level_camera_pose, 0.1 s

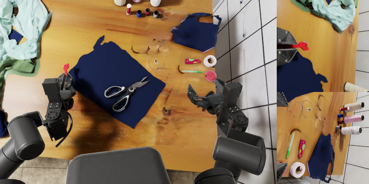R 333 760 209, -21 60 77, 97 0 25, 108. L -207 814 222, -7 58 81, 100 0 9, 12. Camera 880, 10 97 20, 99 -10 0
R583690302479560577597500525108 L448704306493558581600500509012

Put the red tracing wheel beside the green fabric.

L442704302497558581600500504000
